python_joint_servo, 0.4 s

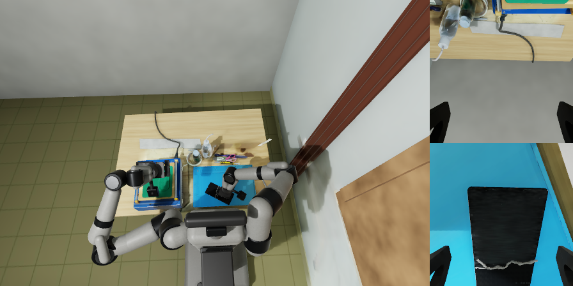R joints -57 33 -97 -103 -106 -54 -22, 252 -71 56, -1 1 -100, -89 46 1, 89. L joints 51 83 116 -134 27 -67 -92, 276 248 444, 57 -4 -82, 0 100 -5, 89. Camera -115 8 1382, 47 -1 -88, -3 -100 0
right.servo_j([-0.988, 0.571, -1.685, -1.789, -1.846, -0.934, -0.377])
right.gripper.move(0.089)
left.servo_j([0.890, 1.448, 2.028, -2.345, 0.478, -1.169, -1.610])
left.gripper.move(0.089)

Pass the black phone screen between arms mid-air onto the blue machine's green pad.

right.servo_j([-0.984, 0.568, -1.689, -1.785, -1.849, -0.938, -0.381])
right.gripper.move(0.090)
